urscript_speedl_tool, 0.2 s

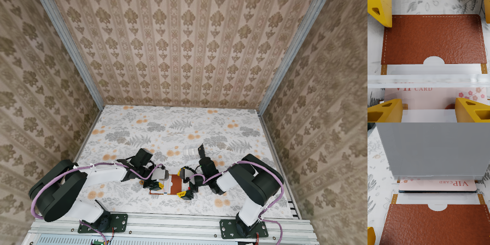R -11 814 292, -90 43 -1, 0 1 100, 92. L -99 812 304, 65 76 -1, -1 0 -100, 42. Camera 837, 1 76 65, 100 -1 0

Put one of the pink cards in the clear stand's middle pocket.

speedl(in_tool([0.016, 0.002, 0.038, 0.00, 0.00, 0.00]), a=5) # right
rq_move(0) # right
speedl(in_tool([-0.004, 0.002, -0.005, 0.02, 0.45, -0.01]), a=5) # left
rq_move(143) # left
